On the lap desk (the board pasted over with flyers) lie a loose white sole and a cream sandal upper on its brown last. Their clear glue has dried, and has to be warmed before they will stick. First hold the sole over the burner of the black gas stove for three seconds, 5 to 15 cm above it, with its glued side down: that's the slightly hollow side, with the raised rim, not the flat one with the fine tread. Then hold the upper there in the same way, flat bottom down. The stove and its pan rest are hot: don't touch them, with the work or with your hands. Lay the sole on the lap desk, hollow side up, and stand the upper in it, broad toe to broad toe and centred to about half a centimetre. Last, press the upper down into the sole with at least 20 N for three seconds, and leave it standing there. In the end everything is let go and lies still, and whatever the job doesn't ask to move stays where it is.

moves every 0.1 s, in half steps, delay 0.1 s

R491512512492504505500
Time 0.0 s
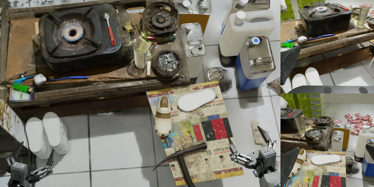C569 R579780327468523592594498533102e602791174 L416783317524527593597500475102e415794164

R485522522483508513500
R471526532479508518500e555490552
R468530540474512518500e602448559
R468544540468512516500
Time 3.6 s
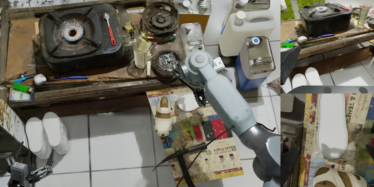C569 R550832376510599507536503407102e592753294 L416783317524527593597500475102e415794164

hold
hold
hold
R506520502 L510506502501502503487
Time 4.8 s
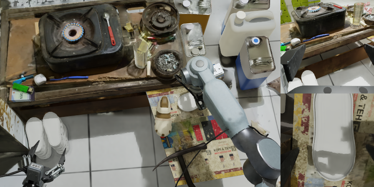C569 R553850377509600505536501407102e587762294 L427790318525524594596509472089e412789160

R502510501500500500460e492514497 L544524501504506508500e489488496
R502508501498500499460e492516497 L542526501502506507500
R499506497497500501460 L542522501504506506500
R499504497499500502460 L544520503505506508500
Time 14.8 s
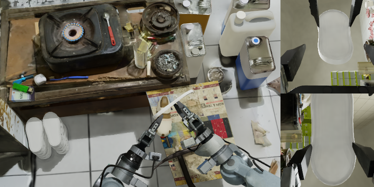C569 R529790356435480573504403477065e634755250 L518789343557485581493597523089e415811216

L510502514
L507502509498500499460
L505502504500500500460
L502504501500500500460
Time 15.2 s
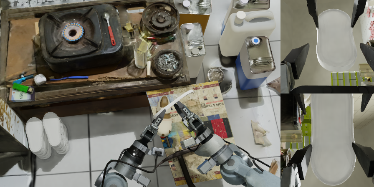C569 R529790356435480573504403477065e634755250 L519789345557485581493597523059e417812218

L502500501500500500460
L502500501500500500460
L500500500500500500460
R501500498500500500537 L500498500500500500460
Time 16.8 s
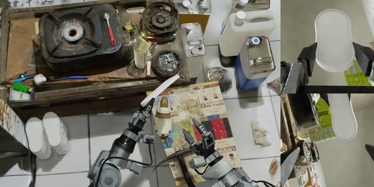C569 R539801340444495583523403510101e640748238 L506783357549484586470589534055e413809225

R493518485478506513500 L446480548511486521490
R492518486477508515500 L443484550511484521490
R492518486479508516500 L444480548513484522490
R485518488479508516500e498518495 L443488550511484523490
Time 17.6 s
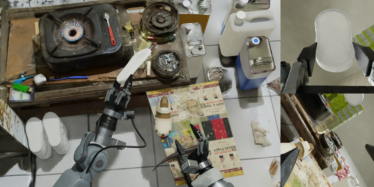C569 R535810335455511589546418533101e639752238 L486777377535482592437568537055e407803236

R483514494481512517500 L442490549511484523490
R483514494481512517500 L442494549509484522490
R485512494483512517500 L442498549506484524490
R483514494483512517500 L442496549506484524490
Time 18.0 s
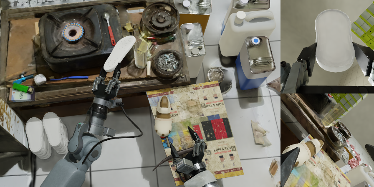C569 R532814333462519591558429539101e636757240 L475775386528481594423554534055e405800241

R484516496484512515500 L442498549506484524490
R484514496484514515500 L442500549506486524490
R484514496484514515500 L437500549506484524490
R482514496485514518500 L437500549506484524490
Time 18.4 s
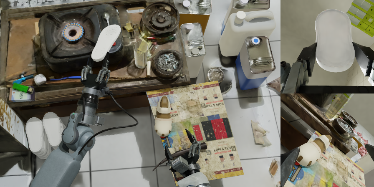C569 R529818332469527591570442541101e633764242 L464774396521480596412538527055e404796246

R485516499486516516500e480544501 L440502548504484523490
R485518499486516516500 L438504547504484525490
R486516497486516516500 L438502547504484525490
R485516499486516516500 L437504549504482525490
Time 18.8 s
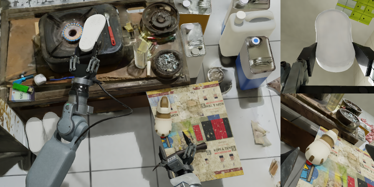C569 R526823331476534591581455538101e629773243 L453774406514480597404521518055e404793252

R485516501486518516500 L438504547504482525490
R489518502487518517500 L442506547502484522490
R489520502487518517500 L440506548502484522490
R490524505486522516500 L442504547501488515490
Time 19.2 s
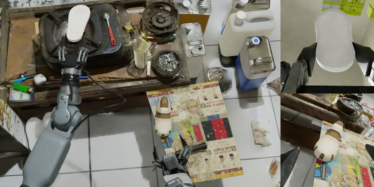C569 R523827331483540590590469531101e622781245 L442775415506479598400504507055e404789258

R489522507487522517500 L449504541499494508490
R493516506491516514500 L462502529500496506490
R496522511489518513500 L480504514
R494524515487524517500e451554482 L497504503
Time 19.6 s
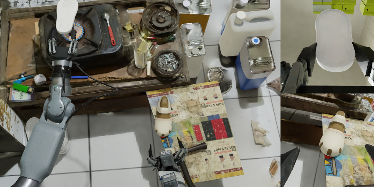C569 R520831332490547588596482520101e615790245 L434775421503479598400499503055e405787262

R496516511491516512500e462546475
R505516510492516510500
R505514515492518510500
R503512516494516511500
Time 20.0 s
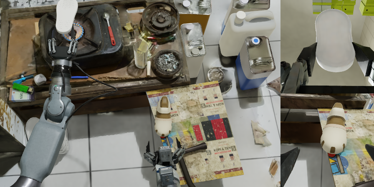C569 R519834334497552585599492509101e608797242 L434775421503479598400499503055e405787262

R504510512495512507500e473526481
R504510512493512506500e468530477
R504512512493514508500
R508510514495514509500
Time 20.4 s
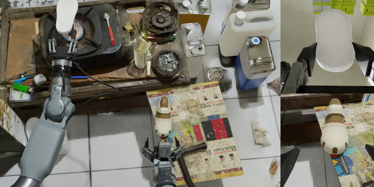C569 R519835336501555583600498500101e602802240 L435775421504479598400499504055e405787262

R505508508498508506500
R505504504e488510487
Re492510488
hold
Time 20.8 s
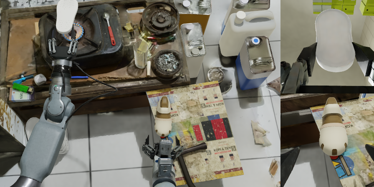C569 R519836337502556583600500497101e599804239 L435775421504479598400499504055e405787262

hold
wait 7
R502514518
R503528537
R508538554
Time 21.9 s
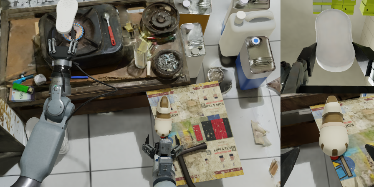C569 R520839341502556583600500497101e598805239 L434775421504479598400499504054e405787262

R510540559498502499500e476512506
R511532545e477512500
R510530536
R507532534
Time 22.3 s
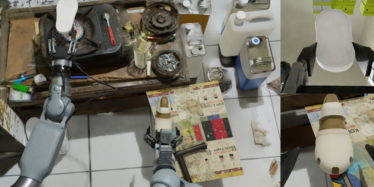C569 R521846350502557582600500497101e596806241 L434775421504479598400499504054e405787262

R506518530
R505508517
R499502508500500500460
R500500506500500500460
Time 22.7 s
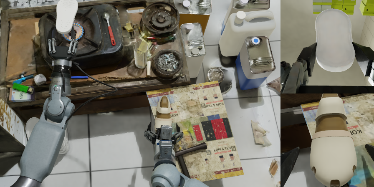C569 R522849354503557582600500496092e595806242 L434775421504479598400499504054e405787262

R499498504500500500460
R497498501500500500460
R497498501502500501460
R497498501502500501460
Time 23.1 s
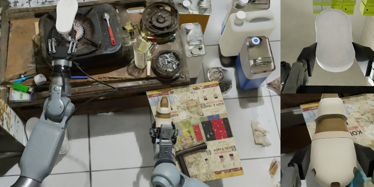C569 R522849354503557582600500496064e595806243 L434775421504479598400499504054e405787262

R497498501500500500460
hold
R500468500 L520502480499502497490
R502438501 L538504461500502496490
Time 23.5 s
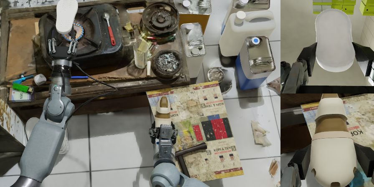C569 R522849354503558581600499496064e595805243 L435775420504479598400499504054e405787261

R500444506 L534504470
R500454506498488493490 L536502473495508483490
R504464500490476486490 L534502466492512469490
R506450507491472484490 L544500456492514465490
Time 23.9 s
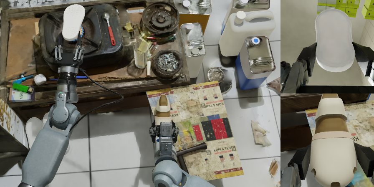C569 R522840353499561579600494505064e598802246 L442777413506482598401512508054e404790256

R508450507491470484490 L546500455490514464490
R506454507491468484490e563426555 L546498455490514462490
R512456507492468482490e573400567 L546496455490512462490
R514454507494466483490 L546500457490512464490
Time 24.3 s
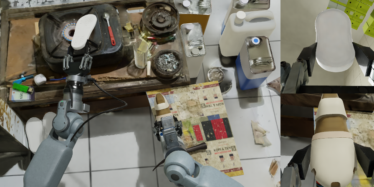C569 R523833353489569571594484529064e609788255 L451777404511487599409539515054e404794249

R515458506495466485490 L546498457490512464490
R521462506495466483490 L546500455488512464490
R522464504495466483490e554340545 L546500455488510464490
R526466503497464486490 L547500458488510464490
